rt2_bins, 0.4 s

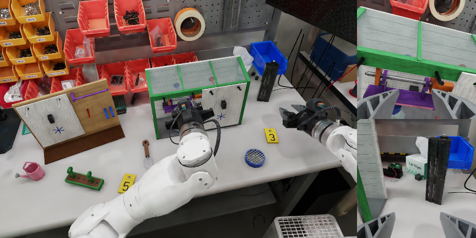R 579 -402 152, 93 19 -33, 20 -98 0, 46. L 575 -45 216, 96 -1 -27, 6 -97 24, 33. Camera -8 10 774, 69 -3 -73, -8 -100 -3

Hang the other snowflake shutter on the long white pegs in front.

0 128 128 128 128 128 128 118 130 92 118 143 118 133 152
